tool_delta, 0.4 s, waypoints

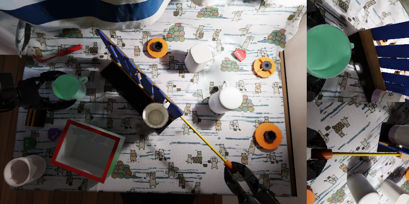R 227 577 -114, -16 83 54, 68 -31 66, 20. L -296 643 145, 78 57 26, 32 0 -95, 84. Camera 691, -1 99 15, 100 1 0

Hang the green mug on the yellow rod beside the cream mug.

R500500500500500500496 L534502497500500499459
